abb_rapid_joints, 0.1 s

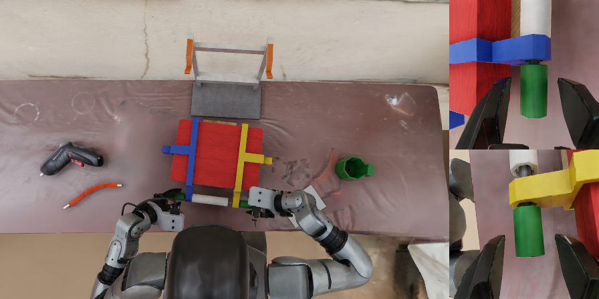R joints -12 -63 13 -47 28 50 57, 135 -91 81, -7 65 -76, 97 -14 -21, 40. L joints 29 41 14 -53 24 0 -62, 146 123 81, 40 -53 -75, -85 8 -52, 40. Camera 158 2 860, 17 -1 -98, 4 -100 2
T_ROB_R: MoveAbsJ [-12.3,-63.2,13.3,-47.2,28.3,50.3,56.6], vmax, fine, tool0;
T_ROB_R: g_MoveTo 40.1;
T_ROB_L: MoveAbsJ [28.7,41.2,13.6,-53.3,23.9,-0.5,-61.9], vmax, fine, tool0;
T_ROB_L: g_MoveTo 40.2;

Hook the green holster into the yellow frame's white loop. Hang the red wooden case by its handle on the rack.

T_ROB_R: MoveAbsJ [-6.9,-68.5,3.2,-43.8,31.9,47.4,62.4], vmax, fine, tool0;
T_ROB_R: g_MoveTo 41.2;
T_ROB_L: MoveAbsJ [32.2,43.5,26.1,-48.9,5.9,-9.3,-64.8], vmax, fine, tool0;
T_ROB_L: g_MoveTo 41.4;
